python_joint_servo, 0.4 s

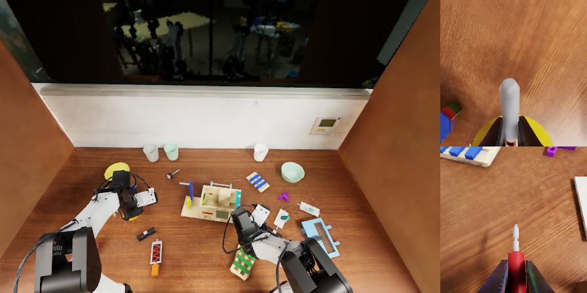R joints 27 84 24 5 42 47, 304 -220 56, 68 -40 -61, -55 -84 -6, 12. L joints 8 91 59 -39 5 74, 340 285 88, 32 -5 -95, -87 -40 -27, 10. Camera -57 -32 886, 69 -3 -73, -1 -100 3
right.servo_j([0.471, 1.466, 0.427, 0.085, 0.737, 0.829])
right.gripper.move(0.012)
left.servo_j([0.137, 1.592, 1.025, -0.677, 0.080, 1.300])
left.gripper.move(0.010)

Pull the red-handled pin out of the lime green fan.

right.servo_j([0.454, 1.702, 0.389, 0.525, 0.796, 0.599])
right.gripper.move(0.000)
left.servo_j([-0.011, 1.715, 1.155, -0.783, -0.222, 1.300])
left.gripper.move(0.000)
